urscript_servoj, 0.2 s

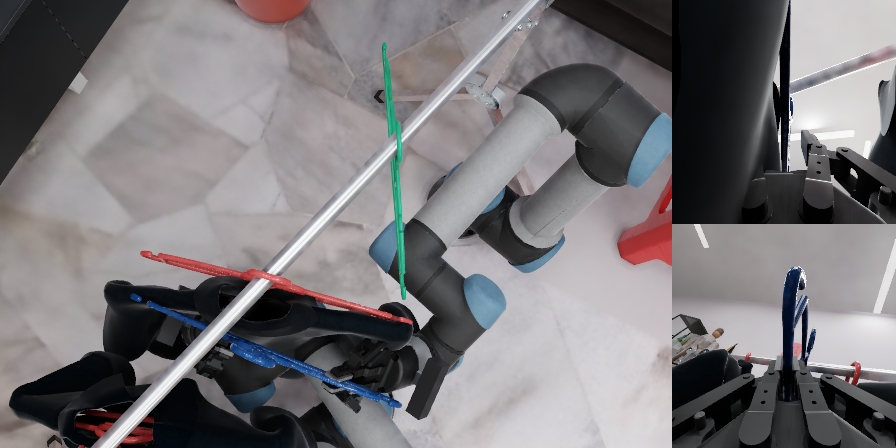R joints -105 -108 108 -57 -250 109, 75 215 711, 46 41 79, 8 -90 42, 8. L joints -207 -118 132 -118 -259 31, 232 230 705, -30 -5 95, -10 99 3, 35. Camera 83 202 1869, 8 -15 -99, -89 -46 0
servoj([-1.8328, -1.8895, 1.8889, -0.9907, -4.3662, 1.9100]) # right
rq_move(230) # right
servoj([-3.6131, -2.0653, 2.3124, -2.0672, -4.5266, 0.5433]) # left
rq_move(149) # left

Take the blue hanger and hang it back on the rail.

rq_move(255) # right
servoj([-3.5915, -2.0000, 2.3692, -2.1953, -4.5382, 0.5238]) # left
rq_move(147) # left
